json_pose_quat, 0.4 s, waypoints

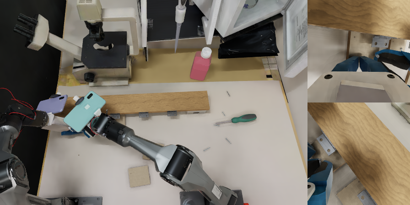R 313 200 31, 31 38 -87, 78 -63 0, 4. L 309 249 24, 14 -53 -84, 13 -83 54, 2. Camera 31 -43 973, 38 -2 -92, -4 -100 1
{"right": {"position": [0.313, 0.200, 0.031], "rotation": [0.110, -0.873, -0.415, -0.232], "gripper": 0.004}, "left": {"position": [0.309, 0.249, 0.024], "rotation": [0.280, 0.955, 0.081, 0.050], "gripper": 0.002}}

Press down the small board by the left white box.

{"right": {"position": [0.314, 0.200, 0.025], "rotation": [0.108, -0.873, -0.415, -0.233], "gripper": 0.017}, "left": {"position": [0.311, 0.253, 0.020], "rotation": [0.274, 0.956, 0.087, 0.057], "gripper": 0.003}}
